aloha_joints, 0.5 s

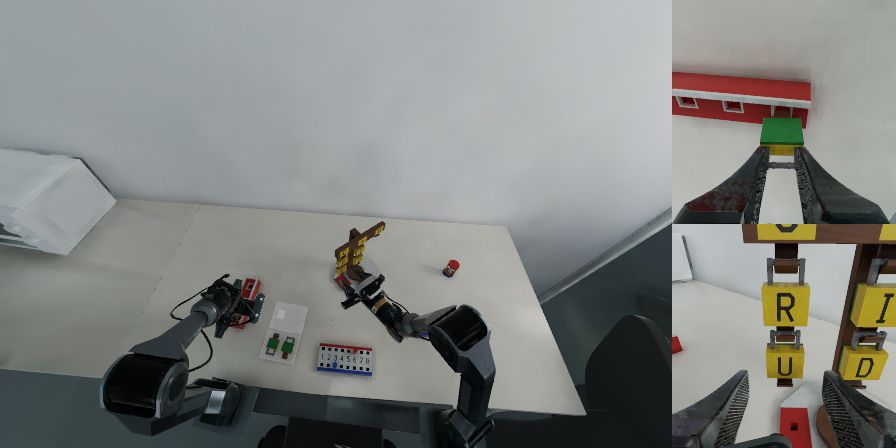R joints 36 117 -38 -7 -63 2, 366 -5 127, 72 67 -17, 68 -73 0, 57. L joints 4 82 -34 21 42 77, 222 351 98, 15 25 -96, -99 7 -14, 25. Camera -56 18 917, 63 4 -78, 10 -100 2
[0.077, 1.434, -0.586, 0.364, 0.734, 1.337, 0.26, 0.631, 2.045, -0.658, -0.120, -1.097, 0.034, 0.57]

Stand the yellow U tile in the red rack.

[0.083, 1.461, -0.542, 0.408, 0.643, 1.284, 0.15, 0.631, 2.045, -0.658, -0.120, -1.097, 0.034, 0.58]
